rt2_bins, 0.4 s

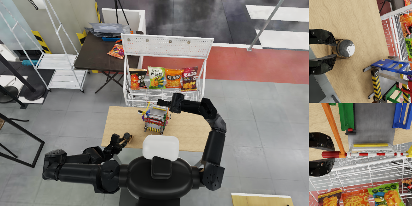R 592 -126 159, 44 -4 -90, 87 -21 44, 18. L 327 255 76, 64 -31 -71, -43 -90 0, 24. Camera -125 42 1408, 52 -1 -85, 2 -100 3

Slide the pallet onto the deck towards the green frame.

0 128 128 128 128 128 128 255 126 127 127 128 129 128 188
